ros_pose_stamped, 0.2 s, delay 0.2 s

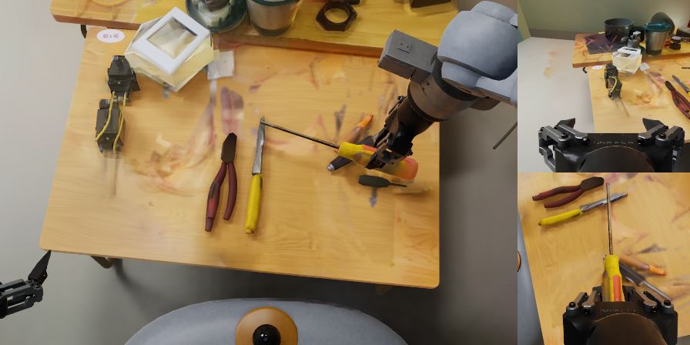R 447 -171 66, -7 26 -96, 92 -36 -17, 32. L 304 329 153, 79 -21 -57, -27 -96 -3, 102. Camera 98 10 979, 34 -1 -94, -2 -100 0
right_pose: {position: {x: 0.4474, y: -0.1707, z: 0.0658}, orientation: {x: -0.824, y: -0.550, z: -0.042, w: 0.130}}
right_gripper: {position: 0.0316}
left_pose: {position: {x: 0.3043, y: 0.3289, z: 0.1532}, orientation: {x: 0.877, y: -0.128, z: 0.460, w: 0.050}}
left_gripper: {position: 0.1018}

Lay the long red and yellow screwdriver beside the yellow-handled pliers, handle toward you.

right_pose: {position: {x: 0.4231, y: -0.1221, z: 0.0680}, orientation: {x: -0.941, y: -0.307, z: -0.114, w: 0.082}}
right_gripper: {position: 0.0119}
